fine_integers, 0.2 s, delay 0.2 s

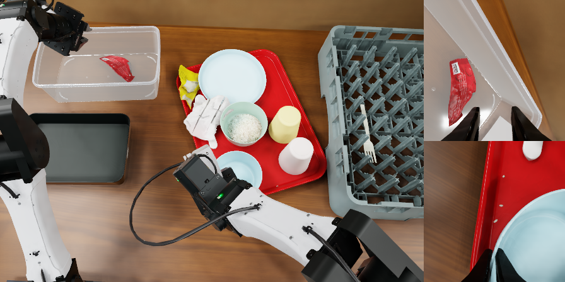R 261 -23 43, 48 6 -88, 46 -87 19, 5. L 595 315 154, 59 -19 -79, 67 -43 60, 25. Camera 27 -31 817, 40 2 -91, 5 -100 0
26133,-2326,4306,28732,7836,7530,537,59476,31521,15372,22324,13034,5940,2541

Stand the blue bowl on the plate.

27927,-1853,14280,28766,7884,7990,0,59478,31515,15381,22326,13020,5948,2500
